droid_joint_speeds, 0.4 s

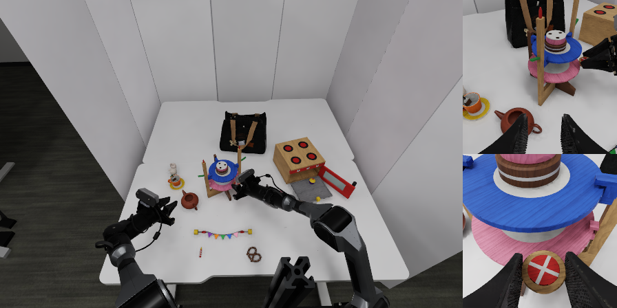R joints 33 126 -85 -29 -8 25, 474 68 122, 64 59 -50, 67 -74 -2, 34. L joints 39 65 -38 -75 63 107, 303 305 255, 77 -46 -44, -51 -86 -1, 26. Camera -129 78 961, 68 1 -73, 0 -100 -2

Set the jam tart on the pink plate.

[0.00, 0.01, -0.02, -0.02, 0.00, 0.02, 0.77, 0.00, 0.00, 0.00, 0.00, 0.00, 0.00, 0.73]
